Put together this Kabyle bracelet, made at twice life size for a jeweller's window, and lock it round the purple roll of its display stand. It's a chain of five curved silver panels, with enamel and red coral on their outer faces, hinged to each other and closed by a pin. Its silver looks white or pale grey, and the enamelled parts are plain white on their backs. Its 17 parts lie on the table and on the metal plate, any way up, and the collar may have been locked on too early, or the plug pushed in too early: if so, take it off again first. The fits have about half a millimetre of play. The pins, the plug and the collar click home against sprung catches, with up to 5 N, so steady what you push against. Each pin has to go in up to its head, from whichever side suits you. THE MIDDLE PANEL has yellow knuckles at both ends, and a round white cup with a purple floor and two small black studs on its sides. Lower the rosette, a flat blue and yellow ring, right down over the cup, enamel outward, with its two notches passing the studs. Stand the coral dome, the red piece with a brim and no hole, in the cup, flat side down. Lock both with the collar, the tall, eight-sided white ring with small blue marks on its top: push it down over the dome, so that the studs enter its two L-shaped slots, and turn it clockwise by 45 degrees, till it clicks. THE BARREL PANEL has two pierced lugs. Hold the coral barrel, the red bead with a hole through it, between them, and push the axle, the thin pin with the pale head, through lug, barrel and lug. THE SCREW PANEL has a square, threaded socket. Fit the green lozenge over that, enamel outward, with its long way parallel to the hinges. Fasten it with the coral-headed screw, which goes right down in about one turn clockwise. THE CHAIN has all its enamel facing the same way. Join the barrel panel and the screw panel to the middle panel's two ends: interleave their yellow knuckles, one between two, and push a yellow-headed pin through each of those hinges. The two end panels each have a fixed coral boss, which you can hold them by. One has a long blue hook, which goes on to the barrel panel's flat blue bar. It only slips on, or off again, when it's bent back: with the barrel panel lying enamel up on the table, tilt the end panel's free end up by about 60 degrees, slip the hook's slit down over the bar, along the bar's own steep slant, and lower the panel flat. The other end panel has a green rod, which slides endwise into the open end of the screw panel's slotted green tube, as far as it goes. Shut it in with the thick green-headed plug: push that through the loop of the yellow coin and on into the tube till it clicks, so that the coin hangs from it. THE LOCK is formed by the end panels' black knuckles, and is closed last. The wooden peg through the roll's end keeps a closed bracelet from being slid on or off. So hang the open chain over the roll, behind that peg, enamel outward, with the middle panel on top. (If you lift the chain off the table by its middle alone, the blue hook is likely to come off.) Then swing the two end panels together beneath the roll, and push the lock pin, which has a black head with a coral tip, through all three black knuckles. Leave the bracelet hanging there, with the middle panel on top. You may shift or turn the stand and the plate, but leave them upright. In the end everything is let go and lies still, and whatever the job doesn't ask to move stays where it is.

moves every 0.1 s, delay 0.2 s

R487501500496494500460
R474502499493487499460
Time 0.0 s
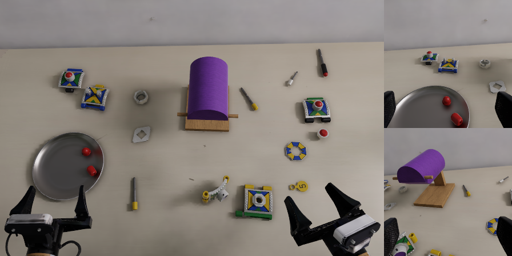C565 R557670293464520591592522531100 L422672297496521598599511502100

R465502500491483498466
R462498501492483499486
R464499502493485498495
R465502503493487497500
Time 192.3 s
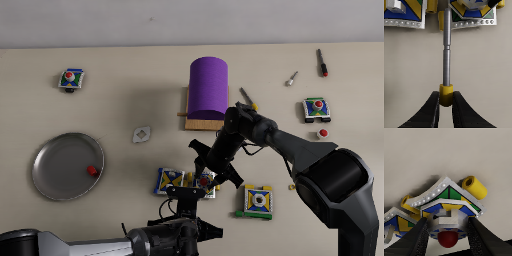C565 R502708310465587466572502430039 L492703281501597524599502488013

R497500498499508500490
R496500498499508500490
R496500498499508500490
R496500498500507500490
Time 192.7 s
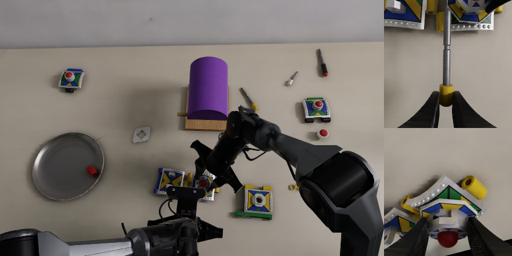C565 R502708309462587468566501425039 L492703281501597525599502488013

R495500500500505500490
R493500501500503500490
R493500502
R492500503
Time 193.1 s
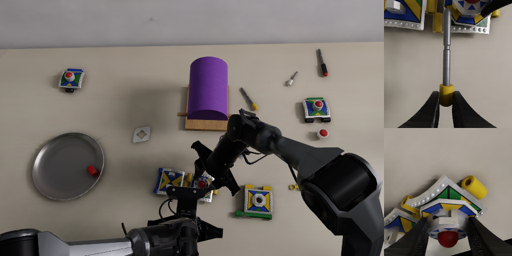C565 R501708308461587470562501422039 L492703281501597525599502488013

R492500504
R492500505
R494500505
R495500504
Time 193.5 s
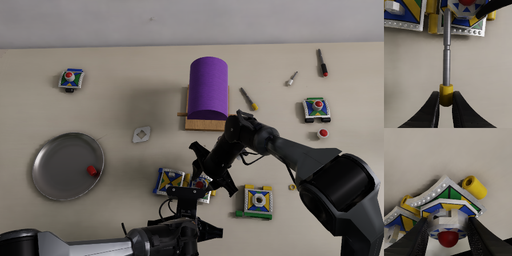C565 R499708308461587470562501422039 L492703281501597525599502488013

R496500504
R496500504
R497500504
R497500504
R497500503
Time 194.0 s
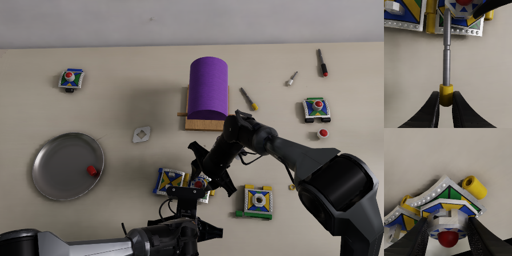C565 R499708308461587470562501421039 L492703281501597525599502488013

R498500503
hold
hold
hold
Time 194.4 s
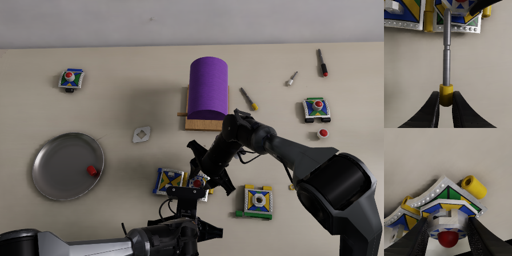C565 R498708309461587471561501421039 L492703281501597525599502488013

hold
R500500499500503500490
R499500498501505500490
R499500498501505500490
R500500498501503500490
R501500498500501500523
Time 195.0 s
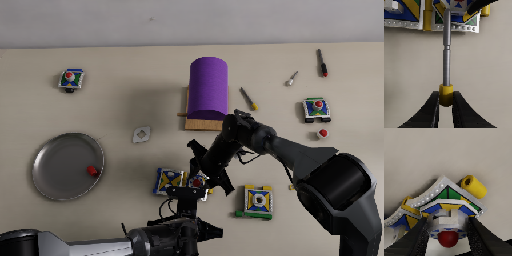C565 R497708309460587472559501419039 L492703281501597525599502488013

R501500498501501500523
R501500498500500500520
R502501498
R502501498
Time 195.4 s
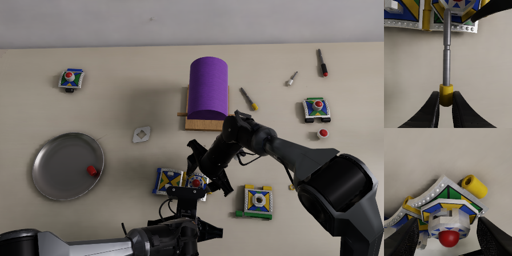C565 R497708309459587474557502418061 L492703281501597525599502488013

R502501498
hold
R506488503
R512475507
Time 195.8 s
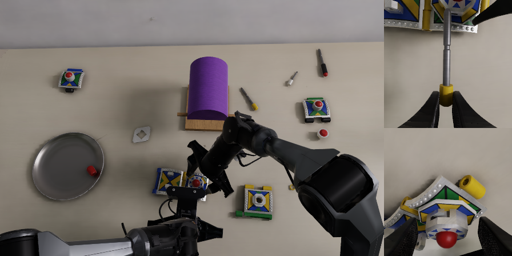C565 R497709309459587473557502418061 L492703281501597525599502488013

R517466510
R520463513
R515474511
R509487507
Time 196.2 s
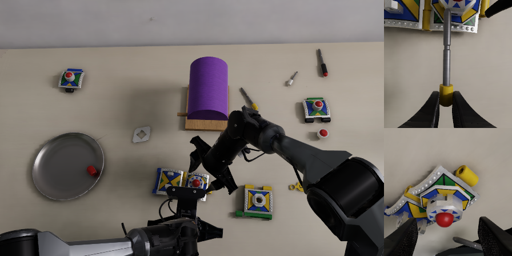C565 R500700310458586473557502418061 L492703281501597525599502488013

R505496504
R503498503
R503498504
R503498504
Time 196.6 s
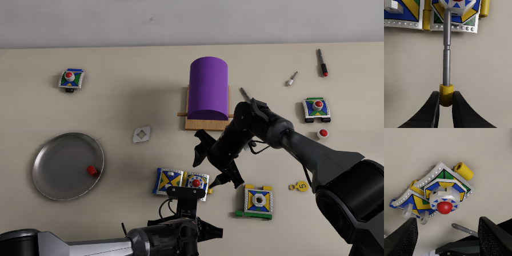C565 R502697311458587472558502418061 L492703281501597525599502488013

R503499503
R502500502
hold
hold
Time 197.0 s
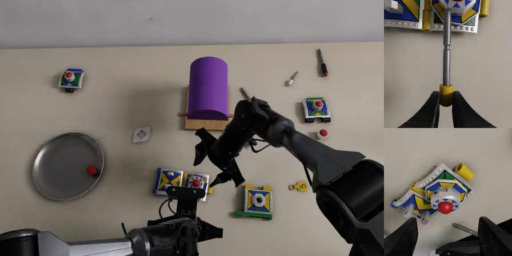C565 R503696312459587473558502419061 L492703281501597525599502488013

hold
hold
R511499493502498502460 L496495502
R521498486504495506460 L492490505500502500490
R527502483507491509460 L488486507
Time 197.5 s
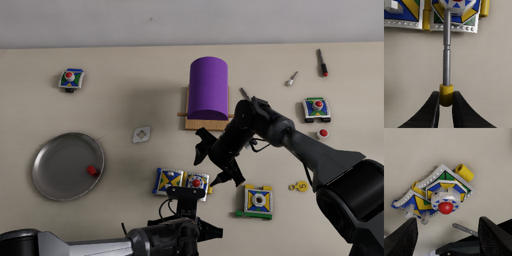C565 R503696312459587473558502419047 L491703281501597525599502489013

R525505485509490511473 L488482507500503500490
R508514500509491511487 L490491505500503499490
R494520513509493509500 L491501503
R486522518508495508500 L494506501
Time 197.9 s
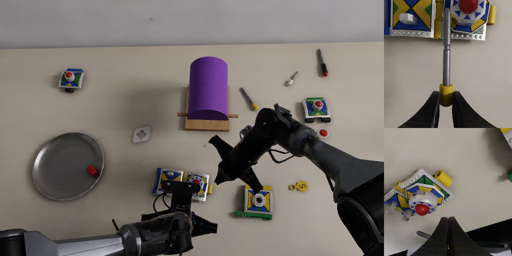C565 R512697307454585474565513426000 L487699284500597525599504486013

R487522517506496505500 L498506501499501497490
R488518516505497504500 L501504501500502497490
R490514515504498503500 L502503501500502497490
R491512512504499503500 L502503501500501497490
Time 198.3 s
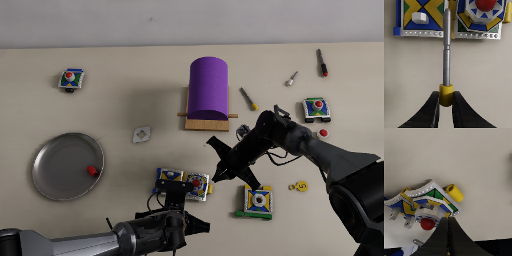C565 R509704312450583477569522431000 L484702284498597524599505485013

R492510510503500503500 L502502502
R493509509503500502500 L502502501
R493509509502500502500 L502501501
R494509509503499502500 L502501501
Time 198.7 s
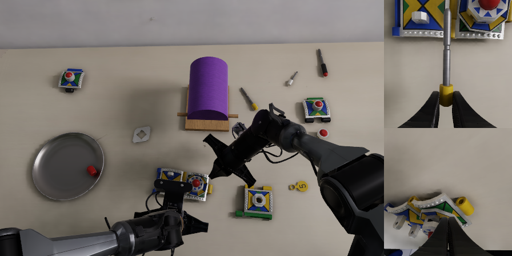C565 R507707314449583478569525432000 L483703285499597524599504485013

R494509508503499502500 L502502502
R495507506 L502501502
R496504505 L503500501
R497503503 L503500501
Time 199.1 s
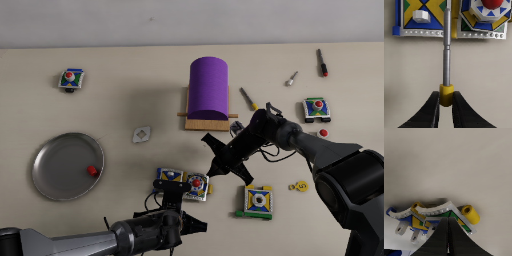C565 R506709316448583479570527434000 L483704285500597524599504485013

R497502503 L503499501
R497503503 L503499501
R497503503 L503499500
R498502502 L502500500
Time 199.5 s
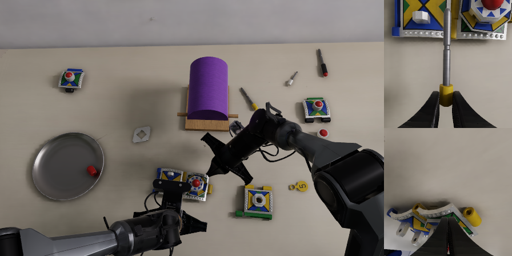C565 R506709316448583479570527434000 L483704285500597524599503485013

R498501501
hold
hold
hold
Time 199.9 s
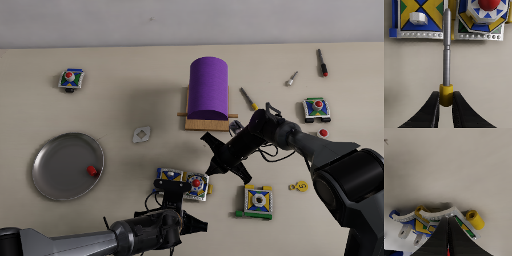C565 R505709317447582480569528433000 L484704285501597524599503484013

hold
R489504504 L499506491500501500490
R479507509 L498513482
R472509512 L498518476
R472509511 L498518476
R479507508 L499514482
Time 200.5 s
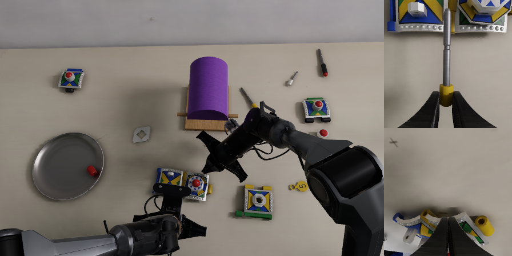C565 R500711320447583480570529435000 L483707281501597524598503482013

R483506506 L500514490
R485505504 L501513495
R486505504 L501513497
R488504503 L500512498
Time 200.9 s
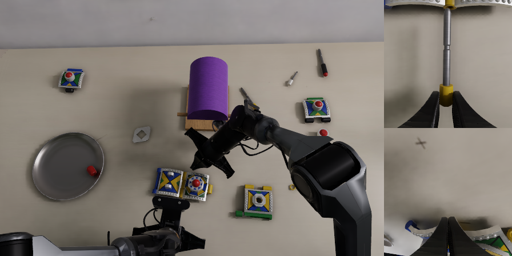C565 R494714323447582480569529434000 L482712277502597525598503483013

R491504502 L500510498
R495502501 L500507498
R497502497 L500505501
R498503494 L500505503
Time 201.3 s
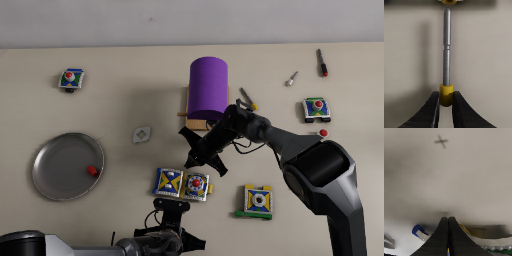C565 R490715324447582480569529434000 L482714277502597525598502483013

R498504491 L500506506
R499504491 L500505505
R500503492 L500503504
R501501494 L501501502
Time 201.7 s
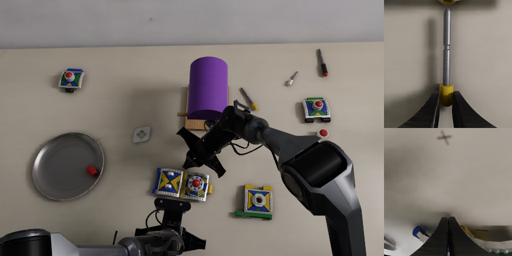C565 R489716323447582481569529433000 L483716278502597525599502483013

R501500495 L501501501
R501500495
R501499497
R501499498
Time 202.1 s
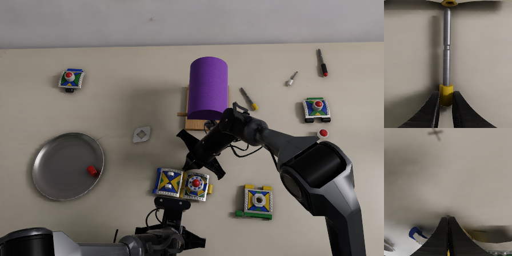C565 R489717322447583480569528433000 L482716278502597524599503483013

hold
hold
hold
hold
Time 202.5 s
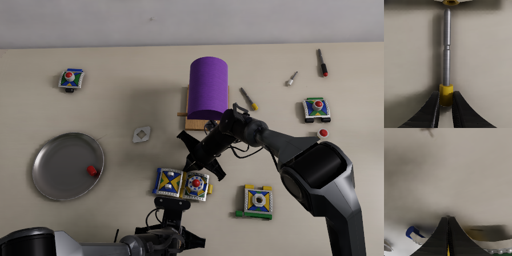C565 R490717321447583480569528433000 L482717278501597524599503483013

hold
hold
hold
L500499502
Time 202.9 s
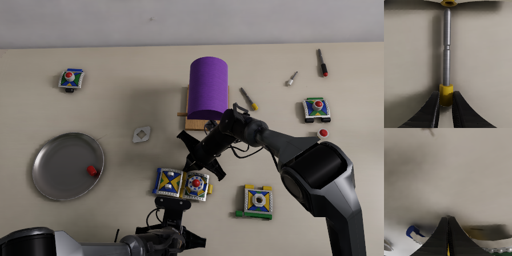C565 R490716322447583480569528433000 L483716278502597524599503483013

L500499503
L501499504
L501500503
L501501503
L500502502
L500501503
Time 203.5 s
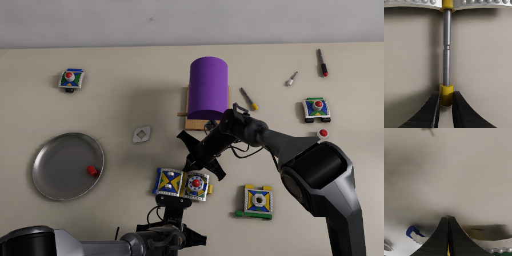C565 R490716322447583480569528433000 L483716280502597525598503483013

L501500503
L501500504
L500500504
L500500503
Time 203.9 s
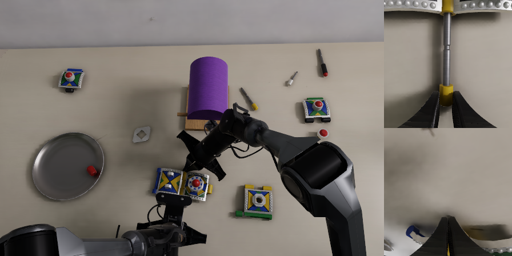C565 R490716322447583480569528433000 L483716281501597525598503483013

hold
hold
hold
hold
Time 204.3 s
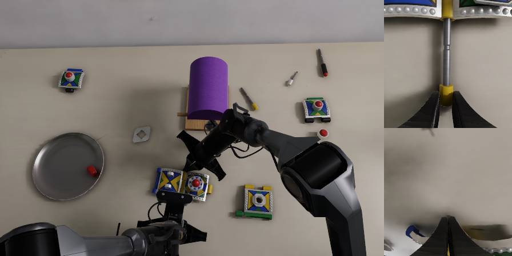C565 R490716322447583480569528433000 L483716282501597525598503482013

L500500502
L500500504500500499490
L500499507
L500499507
L500500506
L501500506
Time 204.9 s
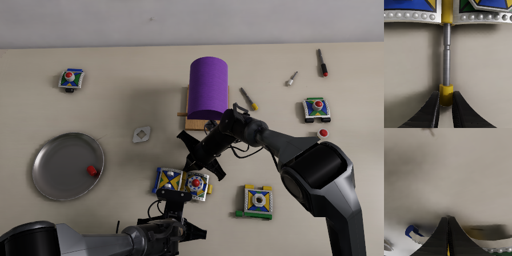C565 R490716322447583480569528433000 L483716283502597525598503482013

L501499505501500507490
L501499505502500514490
L500499505500500505490
L498499503499500494490
